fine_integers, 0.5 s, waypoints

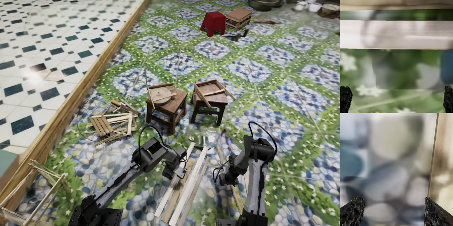R 283 -356 -255, -3 0 -100, 16 -99 -1, 60. L 323 3 -237, 2 -1 -100, -91 40 -2, 89. Camera -87 15 843, 65 2 -76, 8 -100 3
28338,-35613,-25452,-31265,-2508,433,6029,32331,320,-23732,-17072,26191,-289,8870

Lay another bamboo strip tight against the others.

30246,-38659,-24321,-31294,-3241,130,6592,31916,176,-24540,-17163,26273,44,8912
